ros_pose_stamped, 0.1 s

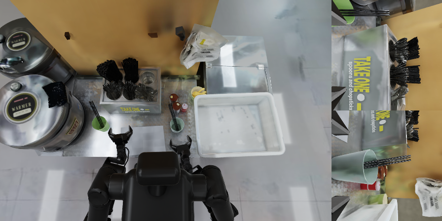R 288 -113 95, 97 22 -13, 22 -97 -6, 107. L 332 268 181, 94 18 -29, 16 -98 -10, 107. Camera 69 -36 1334, 30 1 -95, 1 -100 -1
right_pose: {position: {x: 0.2878, y: -0.1131, z: 0.0950}, orientation: {x: -0.748, y: -0.065, z: -0.653, w: 0.094}}
right_gripper: {position: 0.1066}
left_pose: {position: {x: 0.3319, y: 0.2683, z: 0.1815}, orientation: {x: -0.803, y: -0.034, z: -0.588, w: 0.089}}
left_gripper: {position: 0.1066}

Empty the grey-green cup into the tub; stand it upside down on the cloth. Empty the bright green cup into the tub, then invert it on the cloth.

right_pose: {position: {x: 0.2878, y: -0.1131, z: 0.0950}, orientation: {x: -0.749, y: -0.065, z: -0.653, w: 0.093}}
left_pose: {position: {x: 0.3222, y: 0.2884, z: 0.1612}, orientation: {x: -0.774, y: -0.055, z: -0.621, w: 0.108}}
